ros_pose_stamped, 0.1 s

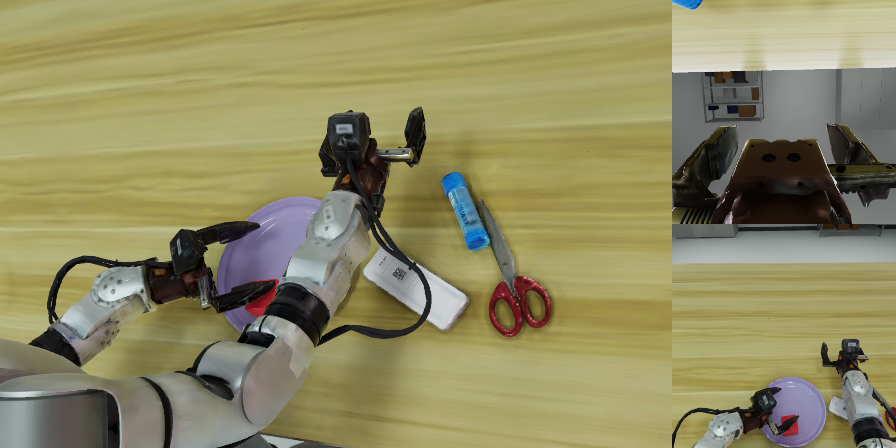R 424 -181 120, 98 0 -19, 0 100 2, 80. L 268 -26 59, 50 -79 -35, 84 54 -1, 80. Camera 2 -504 733, 37 46 -81, 22 -89 -40
right_pose: {position: {x: 0.4237, y: -0.1809, z: 0.1198}, orientation: {x: 0.007, y: 0.771, z: 0.009, w: 0.637}}
right_gripper: {position: 0.0798}
left_pose: {position: {x: 0.2675, y: -0.0261, z: 0.0590}, orientation: {x: 0.394, y: 0.720, z: -0.278, w: 0.499}}
left_gripper: {position: 0.0798}

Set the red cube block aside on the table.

right_pose: {position: {x: 0.4158, y: -0.1791, z: 0.1176}, orientation: {x: 0.014, y: 0.787, z: 0.023, w: 0.616}}
right_gripper: {position: 0.0396}
left_pose: {position: {x: 0.2593, y: -0.0232, z: 0.0587}, orientation: {x: 0.414, y: 0.721, z: -0.278, w: 0.481}}
left_gripper: {position: 0.0638}
